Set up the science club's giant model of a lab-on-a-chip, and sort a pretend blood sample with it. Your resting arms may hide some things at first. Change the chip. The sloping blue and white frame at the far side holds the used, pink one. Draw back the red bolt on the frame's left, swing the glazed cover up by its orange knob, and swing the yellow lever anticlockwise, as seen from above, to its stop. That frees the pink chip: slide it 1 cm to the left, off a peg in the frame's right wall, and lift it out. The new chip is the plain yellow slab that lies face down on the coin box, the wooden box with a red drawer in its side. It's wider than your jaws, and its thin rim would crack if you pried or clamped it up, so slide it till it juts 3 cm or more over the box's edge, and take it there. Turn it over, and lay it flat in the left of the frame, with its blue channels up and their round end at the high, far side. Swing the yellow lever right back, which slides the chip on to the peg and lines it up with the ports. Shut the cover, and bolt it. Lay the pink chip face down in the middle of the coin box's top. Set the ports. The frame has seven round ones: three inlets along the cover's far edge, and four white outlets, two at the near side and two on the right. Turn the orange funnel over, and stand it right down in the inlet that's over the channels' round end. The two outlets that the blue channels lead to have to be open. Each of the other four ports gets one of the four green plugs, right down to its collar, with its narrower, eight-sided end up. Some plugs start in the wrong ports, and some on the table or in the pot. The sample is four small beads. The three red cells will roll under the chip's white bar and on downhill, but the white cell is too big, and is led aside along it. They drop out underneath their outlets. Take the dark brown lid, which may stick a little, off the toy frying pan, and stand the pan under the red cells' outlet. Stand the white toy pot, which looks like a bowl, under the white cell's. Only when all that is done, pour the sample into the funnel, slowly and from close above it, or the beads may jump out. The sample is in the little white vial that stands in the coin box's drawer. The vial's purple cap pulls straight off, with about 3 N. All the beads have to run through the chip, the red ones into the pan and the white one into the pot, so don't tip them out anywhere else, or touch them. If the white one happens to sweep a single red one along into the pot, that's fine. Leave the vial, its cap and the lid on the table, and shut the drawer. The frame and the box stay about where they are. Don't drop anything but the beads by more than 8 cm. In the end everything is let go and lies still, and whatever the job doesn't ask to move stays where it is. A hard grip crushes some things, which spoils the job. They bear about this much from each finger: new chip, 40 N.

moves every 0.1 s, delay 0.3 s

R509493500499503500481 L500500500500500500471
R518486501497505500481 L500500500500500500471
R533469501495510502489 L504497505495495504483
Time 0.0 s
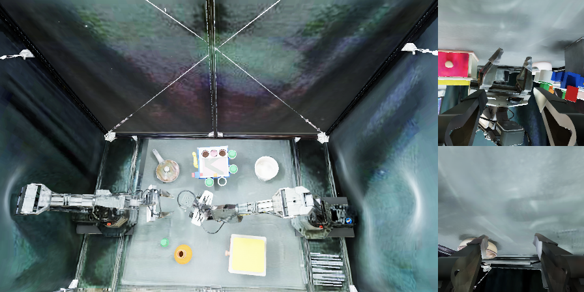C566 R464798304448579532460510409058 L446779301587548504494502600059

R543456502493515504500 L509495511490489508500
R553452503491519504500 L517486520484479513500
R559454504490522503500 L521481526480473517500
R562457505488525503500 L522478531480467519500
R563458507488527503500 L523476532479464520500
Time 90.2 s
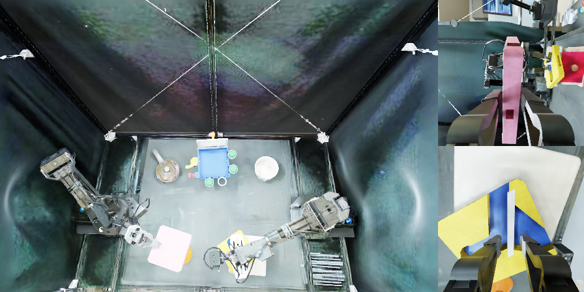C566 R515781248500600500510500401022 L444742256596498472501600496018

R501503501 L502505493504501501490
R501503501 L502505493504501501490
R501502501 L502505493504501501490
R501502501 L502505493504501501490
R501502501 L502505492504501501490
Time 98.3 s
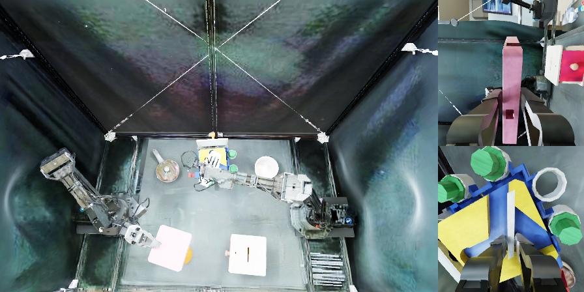C566 R488772343501590544460541418008 L444742257596497473502600497018

R500497500 L502506493504501501490
R500497500 L502506492504502502490
R500497501 L502506492504502501490
R500497500 L502506492504501501490
R500497500 L502506494504501501490
R500497501 L502505494503501501490
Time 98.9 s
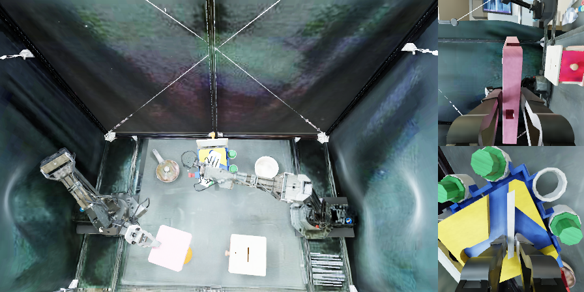C566 R488772343501590544460541418008 L444743256596498472501600497018

R500497500 L502506493504501501490
R500497500 L502506493504501501490
R500497500 L502505493504501501490
R500497500 L502506493504501501490
R500497500 L502506494504501501490
R500500502500501500492 L502505493504501501490
R500504503500502499492 L502505493504501501490
R499504503 L502506493504501501490
R499507504 L502506492504502501490
R498509503 L502505492504502501490
R498509502 L502506493504501501490
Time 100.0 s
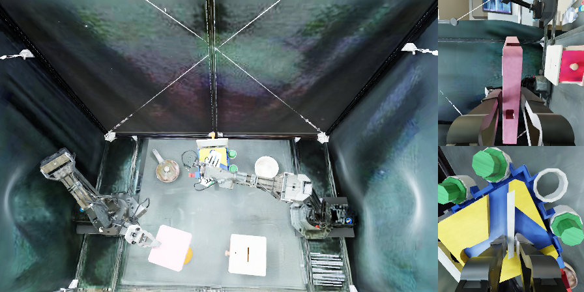C566 R488772344502590544459541419008 L444742257596498473501600496018

R500511502 L502506494504501501490
R501513503 L502506494504501501490
R501512502 L502506493504501501490
R500512501 L502506493504501501490
R500513501 L502506493504501501490
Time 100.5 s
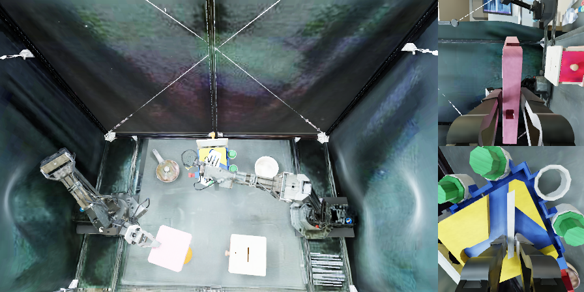C566 R488774345501589545458541419008 L444742256596498472502600497018

R499512500498501499492 L502506493504501501490
R499511498497501499492 L502506494504501501490
R499510499495500499492 L502503495503501501490
R498508499494500499492 L501503495
R498507501492499500492 L501503495
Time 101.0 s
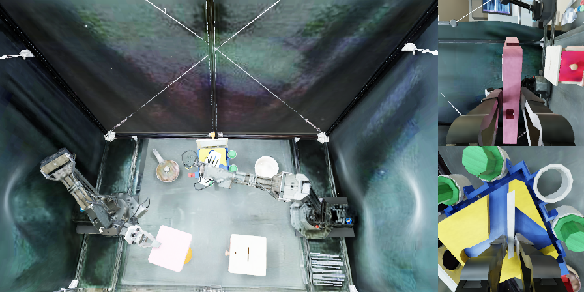C566 R488777345502590543458540419008 L444743256596498472501600498018

R498507501492499500492 L502502495
R497507501492499501492 L502502495
R497507501493499501492 L502502495
R498507500493498501492 L502502496
R498508501493499501492 L502502495
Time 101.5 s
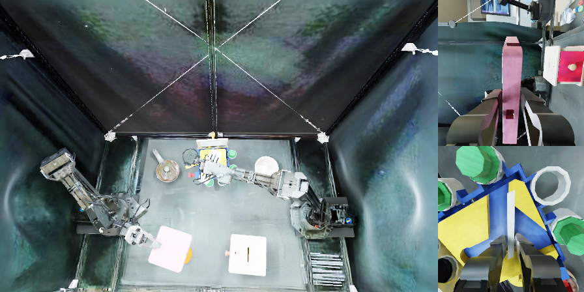C566 R488779345502594534457532416008 L444743256596499472501600498018

R497506500495499501492 L502503495
R497505500 L502502495
R498504500 L501502496
R497503499 L501502496
R498504499 L502501495
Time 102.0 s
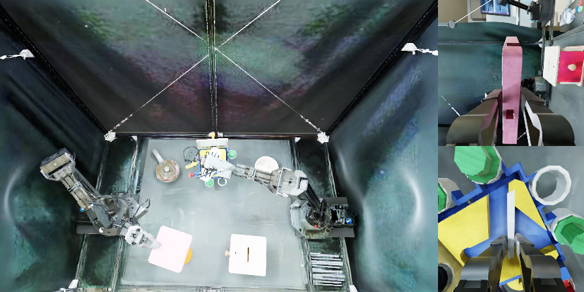C566 R488780346500596528457525413008 L444743256596499472501600498018

R498502499 L502502496
R498501499 L502502495
R498501499 L502503495
R498501499 L502502495
R498502499 L501502496
R498501499 L501502496
R498501499 L502502495
R497500498 L502503495
R498501499 L502502495
R498501499 L501502496
R498501499 L501502496
R498500499 L502502495
L502502495
R498500499 L502502495
R498501498 L501502496
L501502496
L502502495
L502502496
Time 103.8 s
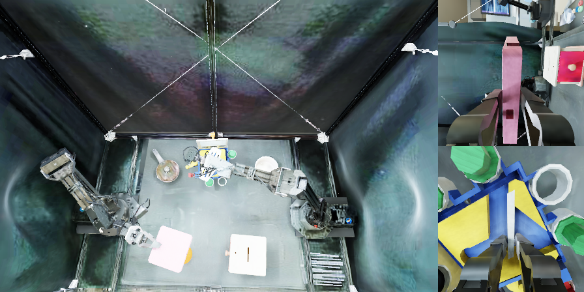C566 R487781346500596527457524413008 L444743256596499472501600498017

L502502495
L502502495
R500500500500500500514 L510504495
R500500500500500500514 L518506494502500499490
R500500500500500500512 L534513495503499499490
L544517494503499499490
R500495499 L554523493504500499490
R500490498 L559527492504501499490
R501483495 L562528492503502499490
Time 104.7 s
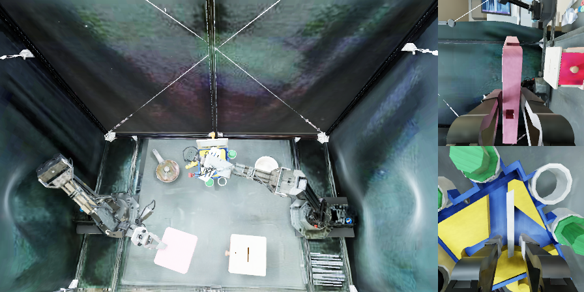C566 R487781346500596526457524413021 L453747255596498473501600497017

R501477493 L564529492503502499490
R503471490501500501500 L565529493
R504465489502501502500 L566530494
R512457489504507506500 L562529495
R518454489507513509500 L558528497
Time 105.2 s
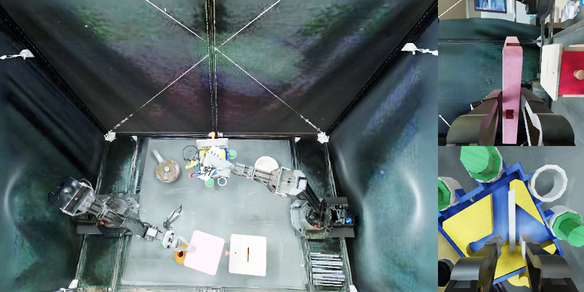C566 R488777345502597526457524413021 L480758252596498471502600500017

R531450489510521514500 L546525498
R541450489513527517500 L535523499
R547445488516532520500 L520519500
R550444489517534521500 L510516500
R546444493518535522500 L504514500
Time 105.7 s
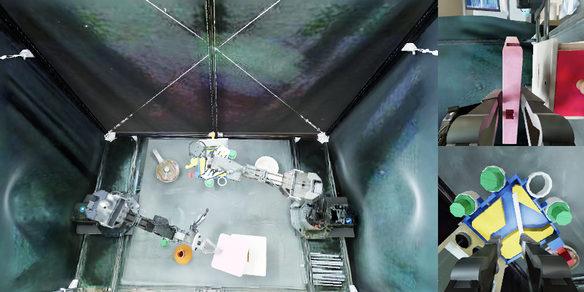C566 R496758341495593537433525430021 L502771251596499471501600501017

R542444497518536522500 L503514500
R531453500515531518500 L502514501500499500490
R522462502513526514500 L502515501
R511478502508515508500 L503512502500499501490
R505488502505506503500 L502511500
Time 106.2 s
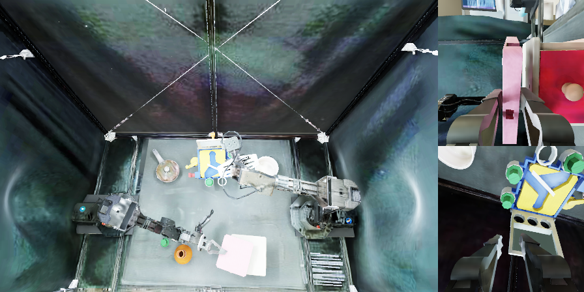C566 R513732337493577563402506481021 L504778250596499470501600501017

R502496501502502500500 L502505500
R501498500 L501503501
L501502501
L501502501
L501502501
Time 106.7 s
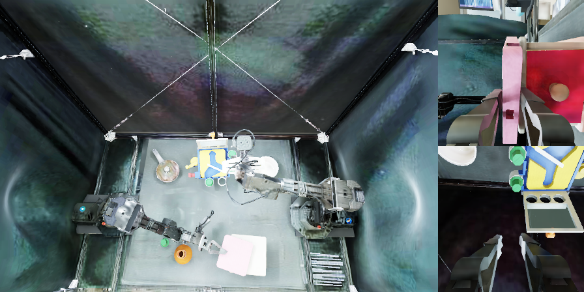C566 R516727338496573568400500494021 L504781251596500471501600500017

L501502501
L501503501
L501502501
L501503501
L501502501
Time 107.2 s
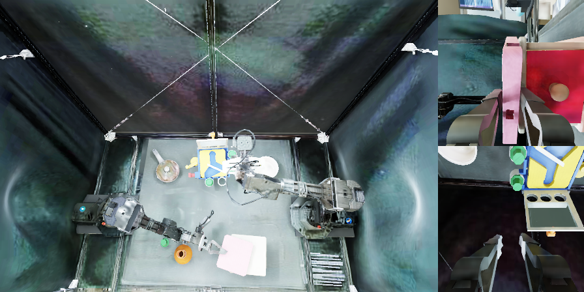C566 R516727338496572569400500494021 L504781251596500471501600500017

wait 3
L501501501501500500529
L500502501501500500529
L500499500501500500522
hold
L500498499
L500496499
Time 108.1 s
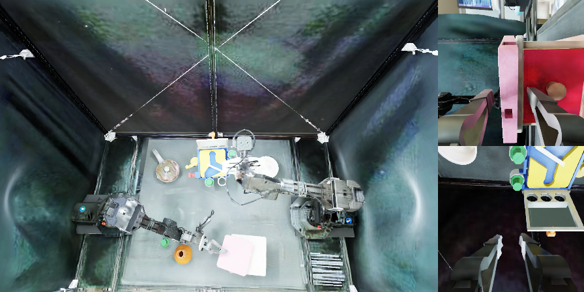C566 R516727338496572569400500495021 L504782251596500471500600501045

L500497499
L492497501
L486496503
L476495506
L471492508
L471490506506500496500
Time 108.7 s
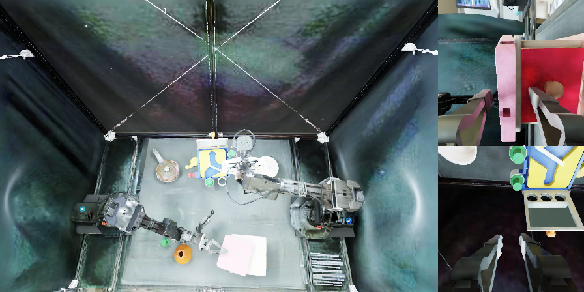C566 R516727338497572569400500495021 L503784252596502471499600501046

L474492505512499496500
L482491500528498493500
L489491495542497491500
L492492492549496490500
L494492492550496490500
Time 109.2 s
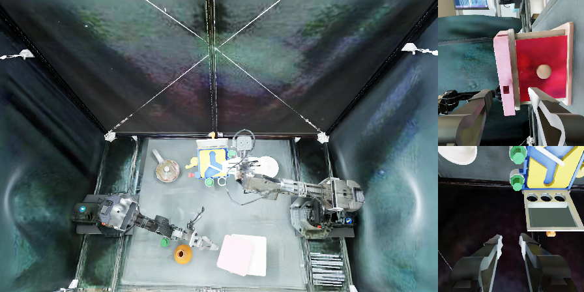C566 R516727338497572569400500495021 L494783256597502474503598519046

L495493493550495491500
L496491494550495490500
L497490492549495489500
L498489492549496489500
L503490493536497491500
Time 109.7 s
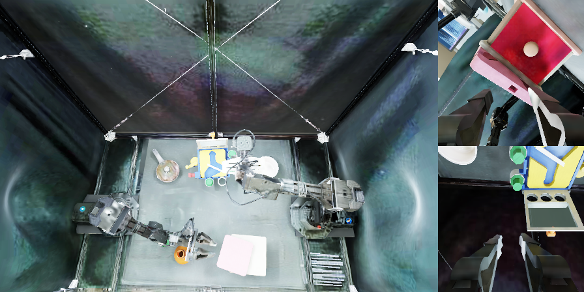C566 R516727338497572569400500495021 L492782254599506485510551585046

L507495494524498494500
L512497496511499497500
L514498496504499499500
L516498498
L517500498
